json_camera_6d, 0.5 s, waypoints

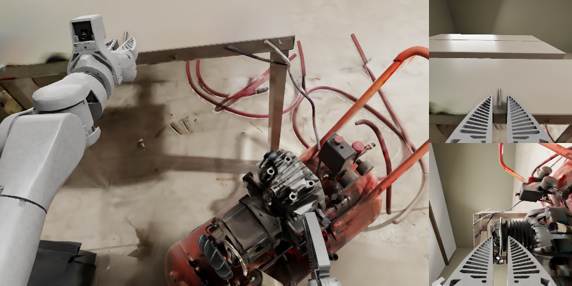R 191 160 718, -8 -84 53, 10 53 84, 27. L -197 -214 772, 1 -52 85, 99 -9 -7, 27. Camera 1353, -10 -50 -86
{"right": {"position": [0.191, 0.160, 0.718], "rotation": [0.992, -0.117, -0.040, 0.097, 0.526, 0.845], "gripper": 0.027}, "left": {"position": [-0.197, -0.214, 0.772], "rotation": [-0.109, -0.849, -0.517, 0.994, -0.087, -0.066], "gripper": 0.027}}

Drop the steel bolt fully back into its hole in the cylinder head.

{"right": {"position": [0.194, 0.169, 0.717], "rotation": [0.992, -0.117, -0.045, 0.101, 0.532, 0.841], "gripper": 0.028}, "left": {"position": [-0.196, -0.213, 0.773], "rotation": [-0.102, -0.848, -0.520, 0.995, -0.083, -0.059], "gripper": 0.021}}
